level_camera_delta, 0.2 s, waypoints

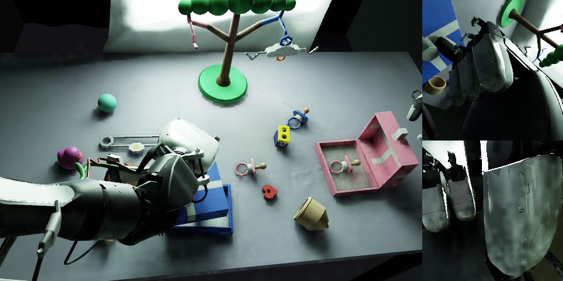R 482 541 430, -84 53 -14, 17 0 -99, 30, tips 14 99 78, 15 43 82, 21 74 13, 40 72 5, 56 71 -7. L 16 583 291, 26 96 -9, 29 1 96, 19, tips 27 -91 76, 28 -46 79, 20 -73 15, 36 -72 4, 53 -71 -8. Camera 702, 9 83 55, 99 -11 0

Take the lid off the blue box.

R500500500500500500506i500500500 L465489498502480502481t500500500
